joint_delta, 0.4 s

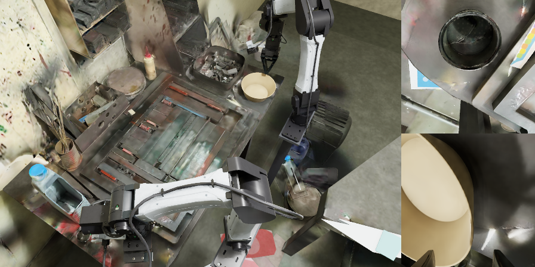R joints -44 113 77 -78 -12 -56, 208 -413 75, -16 44 -89, 13 -88 -46, 40. L joints 35 88 71 -72 0 0, 222 413 154, 2 1 -100, 57 -82 0, 97. Camera -1 489 939, 28 -47 -84, -86 -51 0

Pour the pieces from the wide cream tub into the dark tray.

R498476526486476498501 L500500500500500500501
